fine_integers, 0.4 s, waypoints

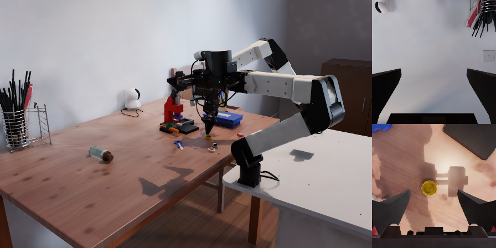R 314 24 40, 8 4 -100, 44 -90 0, 80. L 289 268 291, 99 -7 -12, 7 100 6, 88. Camera -343 1109 502, 55 -77 -33, -81 -58 1
31436,2388,4046,-30359,-7054,-1399,7990,28940,26779,29111,1036,16872,-86,8780

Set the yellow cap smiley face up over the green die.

30846,3665,1886,-30363,-7097,-1272,8030,28941,26795,29111,1027,16872,-98,8780
